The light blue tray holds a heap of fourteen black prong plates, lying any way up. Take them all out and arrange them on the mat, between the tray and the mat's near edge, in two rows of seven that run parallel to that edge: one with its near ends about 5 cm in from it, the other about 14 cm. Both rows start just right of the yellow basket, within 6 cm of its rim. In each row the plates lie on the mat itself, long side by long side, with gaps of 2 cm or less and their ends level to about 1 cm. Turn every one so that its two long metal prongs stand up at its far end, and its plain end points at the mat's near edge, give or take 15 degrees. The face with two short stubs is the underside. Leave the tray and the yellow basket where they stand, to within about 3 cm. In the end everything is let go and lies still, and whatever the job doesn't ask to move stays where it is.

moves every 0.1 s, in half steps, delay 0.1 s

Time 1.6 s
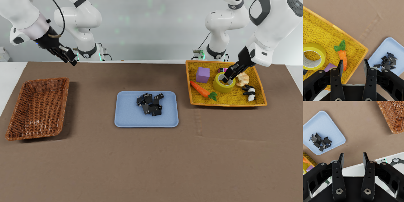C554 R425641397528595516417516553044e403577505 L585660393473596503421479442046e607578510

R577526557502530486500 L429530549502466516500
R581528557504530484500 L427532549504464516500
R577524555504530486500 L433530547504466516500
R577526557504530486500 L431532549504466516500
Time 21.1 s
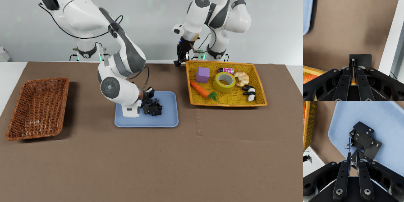C554 R504696389539581545433558454014e418596453 L544697453485599493480504598006e617590550

R530524513508494492500 L496548494490534488495
R526518508508496494500 L494538494494524490495
R524516506508498494500 L494528494496514492495
R522516508508498494500 L492516494496510494495
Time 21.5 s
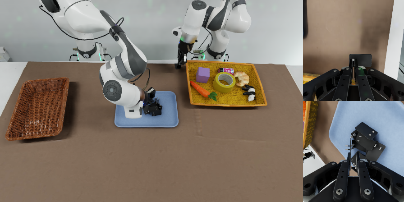C554 R505697390539580546435560452014e419598452 L545702453488599491495509599006e617589548

R522518508508498494500 L492510494496508496495
R524526512508498496500 L492506494496506496495
R522530514506500498500 L492506494496506496495
R518528516 L492518496
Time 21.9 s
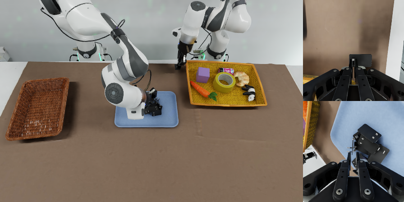C554 R508700392540578549437562453014e419599451 L545702453489599490497510599006e616588546

R514524512 L492526498
R510520508 L494532500
R506514504 L498524500
R504512504 L500522500e482494488
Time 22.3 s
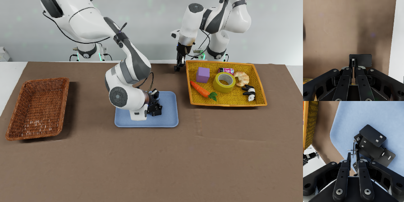C554 R510703394540576551437563454014e421601449 L544706453489599489500511599006e615586543

R504514504 L500518500e482496494
R504516506 L500518498
R504518508 L502518496
R504518508 L502520496502494502495
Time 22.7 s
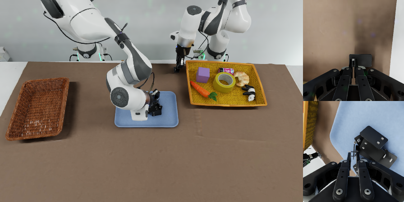C554 R511704394540576551438563454014e421601449 L544708453490599489501511599006e613585541

R502516508 L500516496502494502495
R498512506 L500510496502494504495
R496510504 L498506496502494504495
R496508504 L500502496502494504495
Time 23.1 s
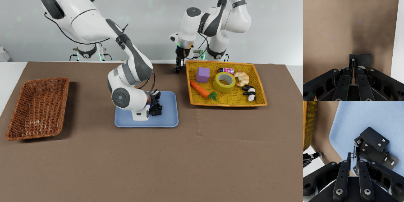C554 R512705395540576551438563454014e421602448 L544710453491599489501511599006e612584539

R496508504 L500500496
R496506506 L500500496
R494502506 L502500496
R494496504 L502500496
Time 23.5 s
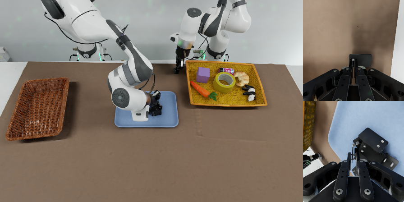C554 R512706395541576550437563455014e421602448 L544711453490599489499511599006e612584539

R494492504
R494492502
R496494502
R496496500
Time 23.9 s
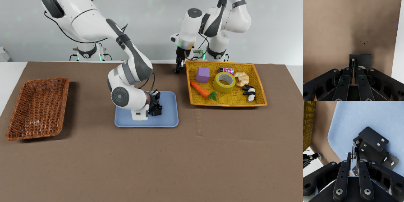C554 R512706395541577549437563455014e421601449 L544711453489599489498510599006e611584539

R500500500
hold
hold
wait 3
R502502498500500500486 L500498500500500500514
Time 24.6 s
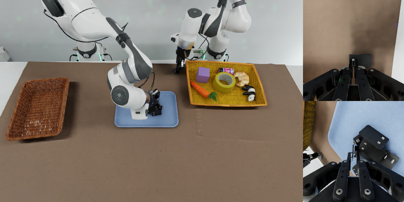C554 R511706396541577549437562454014e421600450 L544711453489599490498510599006e611584539

R502502498500500500486 L500498500500500500513
R502502498500500500487 L500498500500500500513
hold
hold
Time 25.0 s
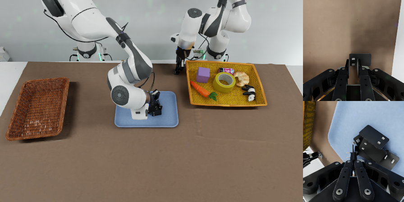C554 R512706396541577549437562454002e421600450 L544711453489599490498510599019e611584540

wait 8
R496486494 L500478502
R492470490 L502458502
R488452488500504500498 L502438504502498502500
R482436490502508500498 L504424502502496504500
R474426508504516500498 L498420498506488514500
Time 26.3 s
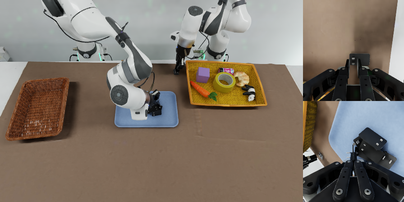C554 R512704393542578547437562454002e421600450 L543706453488599491497509600019e613586542

R466418525504522500498 L490420496510480520500
R455422553506530502498 L472430494516474528500
R445430577506536502498 L456440493519470530500
R440448595504542504498 L444452489523468530500
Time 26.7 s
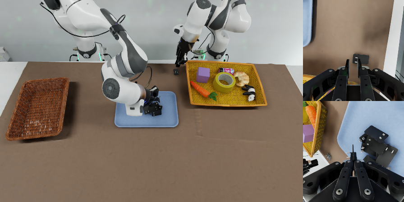C554 R510695394549575544434565462002e419595456 L541695451478597494487503599019e617589548

R436462605504544504498 L436460487527466530500
R436474613504544504498 L428470483529468531500
R436482613504544504498 L424480479534468529500
R438488613504544502498 L420488475538468527500e468456403
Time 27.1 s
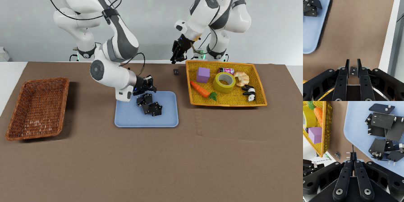C554 R506689405559573536430568477002e415584473 L533687448462592498473491596019e617587545

R440490611504544502498 L417492471540468527500
R442492609504544500498 L417494467542470527500
R444492603504540500498 L423496463540472523500
R455492581502530502498 L443502467532478517500
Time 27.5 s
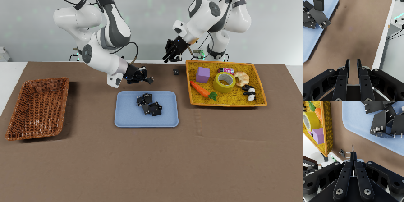C554 R500688418567570525429570495002e413579492 L522683446447585506464471589019e615583536

R461490573502526502498 L449504469530480513500
R471490563502524500498 L452504473528482512500
R477490560504522500498 L456502477528482510500
R479492554504520500498 L462504479526484508500
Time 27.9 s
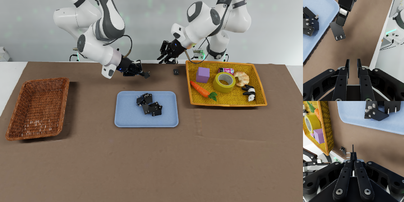C554 R495688427571568518430571505002e411578507 L514681443439579511460458581019e612580527

R481490546504518500498 L468506483524488506500
R483488540502516500498 L472506486522490506500
R483488538502514500498 L474508488520490504500
R485488536502512500498 L476508488518490504500
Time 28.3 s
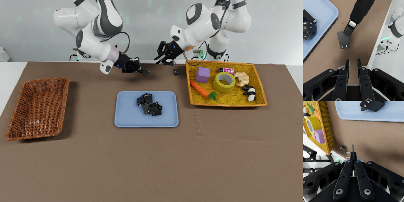C554 R494688431573567514431572511002e410578514 L511680441436575513458451577019e611579523

R485488536502512500498 L478508490518492504500
R487488534502512500498 L480508490518492504500
R490488528500510502498 L484512492516494502500
R492488522500508502498 L488514492514494500500
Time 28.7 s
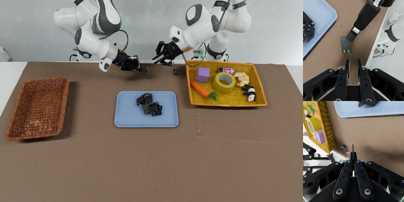C554 R493688434574566512433572515002e409579519 L508678440433573514458447573019e610579521

R494488518 L490516494512496498500
R496490516 L492514494510496498500
R496490516 L492514494510496498500
R496492516 L494514496510496498500
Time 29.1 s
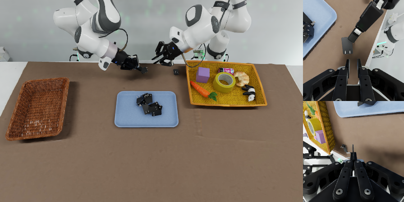C554 R492687435574567511433572516002e408579521 L508678440432572515458445572019e609579520

R496492516 L494514496508498498500
R496492512 L496512496506498498500
R498494508 L496506498
R500496504
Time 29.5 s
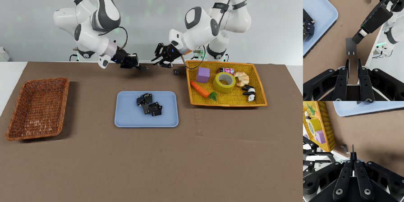C554 R491686436574567509432572517002e408580525 L507680439432572517456442569019e609578517

hold
L502498504
R502502498 L504498502
R502502498 L506500500
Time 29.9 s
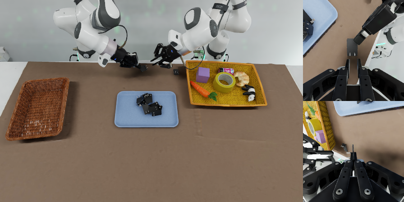C554 R491686437573567509432572517002e407580527 L506680439432571517456442568019e608578516

R502502498 L506500500
R502502498 L506500500
R502502498 L506500500
R502502498 L506498500
R502502498 L504498500
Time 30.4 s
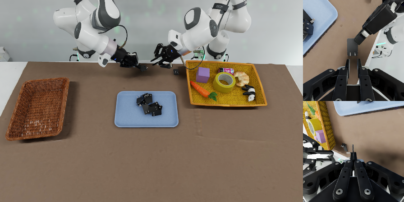C554 R491686437573567509432572517002e407580527 L506680439432572517456442569019e608578516

R502502496 L504498502
R502502496 L504498502
R502502496 L504498502
R502500496 L504498502
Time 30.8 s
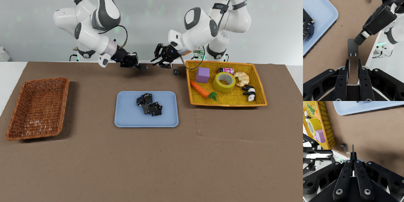C554 R491686437573567509432572517002e407580526 L507680439433572517456442569019e608578516

R502498494 L504500504
R502496494 L504502504
R502496494 L504504504
R500498496 L502504502
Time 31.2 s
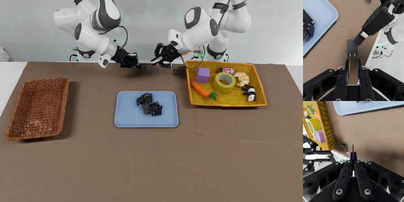C554 R492686437573567510432572517002e408580526 L507680439432572517456443569019e609578516

L500502502
hold
hold
hold
L496502498498500500523
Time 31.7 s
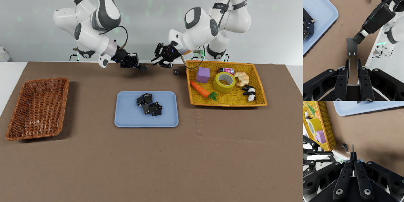C554 R492686437574567509432572517002e408580525 L507680439433572517456443569019e609578517

L494504498494502498523
L484516500492502496521
L476526504492502496509
L472534506494502496500
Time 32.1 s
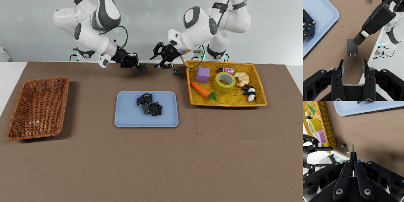C554 R492686437574567509432572517002e408580525 L507680439433573515455444570042e609578517

L470538503
L472532500
L470532495
L468530493
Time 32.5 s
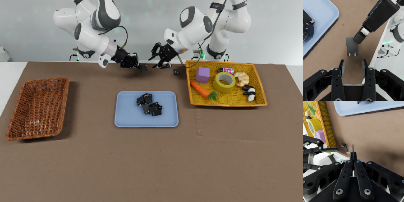C554 R492686437574567509432572517002e408580525 L505684441436576512454449573041e608578517

L466528493
L464526495
L462524493
L460522493502502506500
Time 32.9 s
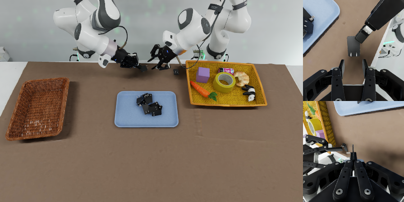C554 R492686437574567509433572517002e408580525 L504687441437576512453449572041e607578515

L462520491502502506500
L464516489502502506500
L468512489502502506500
L470508487502502508500
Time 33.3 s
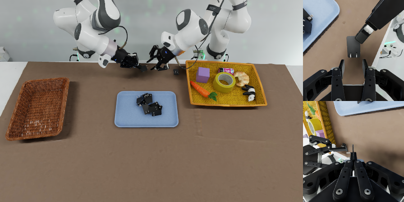C554 R492686437574567509433572517002e408580525 L502689442437577512452450572041e606578513

L470508489502502508500
L472508490502502506500
L476510492504502504500
L482512494
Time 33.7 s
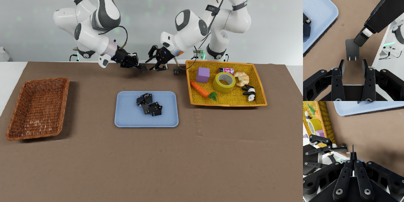C554 R492686437574567509433572517002e408580525 L500688441435575512454449573041e605578511

L490510494
L498504496
hold
L506494500
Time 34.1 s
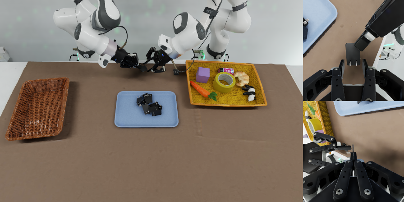C554 R492686437574567509433572517002e408580525 L498690440435575514455447572041e603578507

L506494500
L508494500
L506494500
L506494502
L506494504
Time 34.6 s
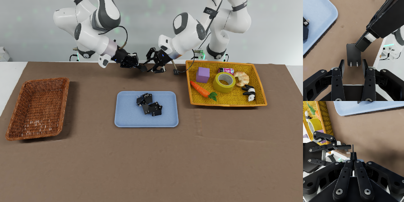C554 R492686437574567509433572517002e408580525 L498690440435575513455447572041e603578507

L504494504
L504496504
L506496506
L506500506
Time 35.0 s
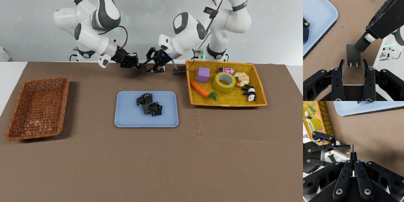C554 R492686437574567510433572517002e408580525 L498690440435574513455448572041e603578508

L506502506
L506504506
L504504504
L502502502
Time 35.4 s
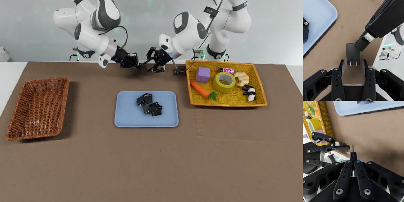C554 R491686437574567510432572517002e408580525 L498690440435575513455448572041e603578508

hold
hold
hold
L500500500500500500460
L500500500500500500460
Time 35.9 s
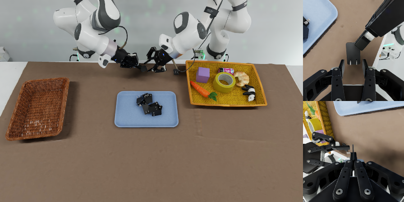C554 R491686437574567510432572517002e408580525 L499690440435575513455448572040e603578508

L500500500500500500461
L500500500500500500477
L500500500500500500486
L500500500500500500486
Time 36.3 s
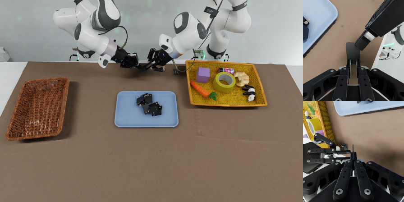C554 R491686437574567510432572517002e408580525 L499690440435575513455448572015e603578508

L500500500500500500486
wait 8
R500500500500500500522
R500500500500500500522
R500500500500500500521
R500500500500500500510
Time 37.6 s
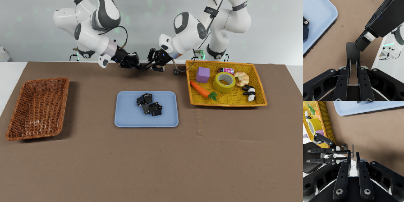C554 R491686437574567510433572517019e408580525 L499690440435575513455448572015e603578508

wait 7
R492494500 L510488498496504500490
R484486498 L520478496492508498490
R476480498 L528474496480518496490
R472474500 L534476497470528491490
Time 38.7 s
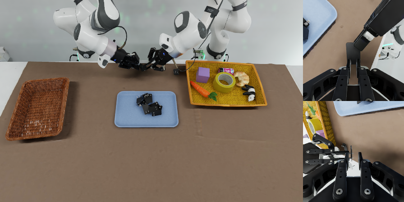C554 R491686436574567510433572517024e407580525 L499688440435575513456449574015e604578510

R470468493496498504500 L538482501464536489490
R462470485492498510500 L542486503462540487490
R454472477490500514500 L548492505462542487490
R452472471492502516500 L552496507462544485490
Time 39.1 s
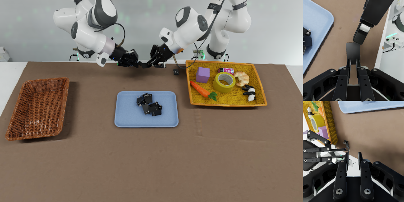C554 R489682436574566512432573513024e406581527 L502685440440579511468463587015e606578515

R473472466492500516500 L552498509462544485490
R495472462492496518500 L546498509464544487490
R513476454490494520500 L542500509464546487490
R523484448490494520500 L540502509466546485490
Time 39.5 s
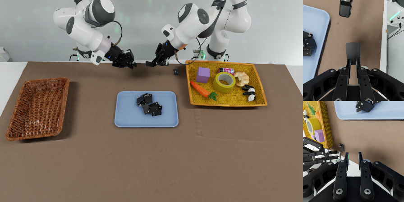C554 R484679431568572509427568508024e407581528 L509684441447584509487482597015e609579521

R531496441490494522500 L538504511466548485490
R537506435490494522500 L534504511468548485490
R543512431492492522500 L534506513468550485490
R547514429492492522500 L532506515468550485490
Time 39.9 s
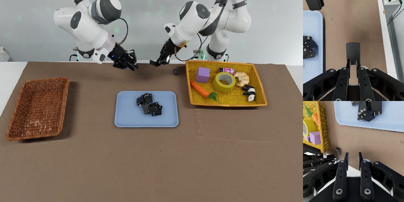C554 R486678426561579507421561499024e409580525 L514685443455589506509497600015e610580525

R549516429492492522500 L530508515470550485490
R551516431492492520500 L528508516470550485490
R553516433492492520500 L528508516472552486490
R555516435490492518500 L528510518472552484490
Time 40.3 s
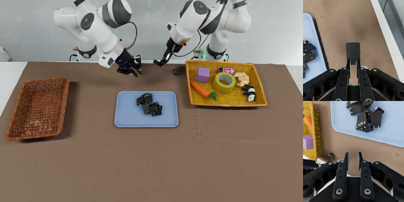C554 R490680419552585507415552491024e412578515 L519687444462592504530508595015e612580528

R557516435490492518500 L526510516474554484490
R557518437490492518500 L526510516474554484490
R559520439492492518500 L524510516476554484490
R561520439492492516500 L522512516478554484490
